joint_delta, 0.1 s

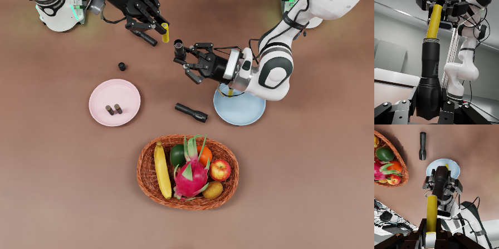R joints 40 -18 8 -132 41 151 128, 369 -42 427, 19 66 -73, -95 30 2, 18. L joints -8 31 -25 -125 -104 94 143, 358 -3 278, -25 -93 27, -93 31 21, 38. Camera 856 33 1050, -33 -2 -94, 0 100 -2

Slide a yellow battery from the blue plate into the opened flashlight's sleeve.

R507470494466517513476482 L481516491518477523522462
